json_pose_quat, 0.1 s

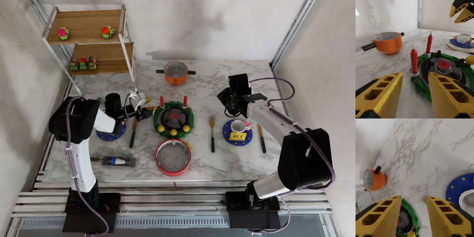R 396 -232 135, 61 4 -79, -59 -64 -49, 43. L 418 101 77, 49 -85 -19, -87 -49 -2, 43. Camera -109 -6 850, 50 -1 -86, -1 -100 1
{"right": {"position": [0.396, -0.232, 0.135], "rotation": [0.153, -0.860, 0.394, -0.286], "gripper": 0.043}, "left": {"position": [0.418, 0.101, 0.077], "rotation": [0.314, 0.664, -0.394, 0.552], "gripper": 0.043}}

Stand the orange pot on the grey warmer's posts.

{"right": {"position": [0.471, -0.186, 0.132], "rotation": [0.243, -0.785, 0.498, -0.277], "gripper": 0.044}, "left": {"position": [0.398, 0.104, 0.085], "rotation": [0.298, 0.673, -0.403, 0.544], "gripper": 0.044}}
